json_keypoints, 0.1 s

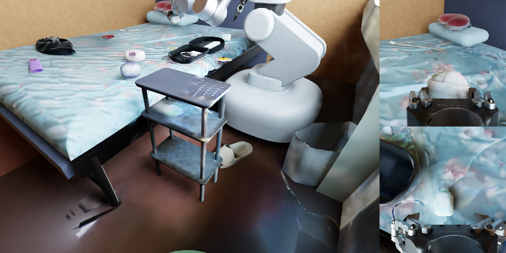R 350 -360 149, 37 17 -91, 41 -91 0, 103. L 631 -9 185, 67 -61 -43, -65 -75 4, 67. Camera -347 1148 407, 47 -63 -61, -81 -59 -2
{"right": {"points": [305.6, -380.4, 258.6, 325.1, -304.1, 149.2, 375.6, -416.1, 149.1]}, "left": {"points": [550.5, 64.2, 235.5, 602.6, -41.4, 186.5, 659.5, 24.0, 182.6]}}

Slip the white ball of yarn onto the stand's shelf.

{"right": {"points": [305.9, -380.4, 258.8, 325.0, -303.9, 149.3, 375.9, -416.3, 149.2]}, "left": {"points": [527.5, 83.9, 229.3, 601.1, -10.5, 190.3, 639.8, 54.3, 180.6]}}
